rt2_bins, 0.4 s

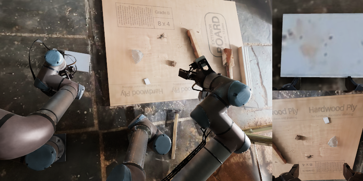R 374 -368 448, 50 -2 -87, 1 100 -1, 88. L 475 245 6, 7 -1 -100, -13 -99 0, 88. Camera 181 101 1122, 14 -29 -95, -5 -96 28

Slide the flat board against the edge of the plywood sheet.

0 128 128 128 128 128 128 0 146 130 128 128 128 105 0
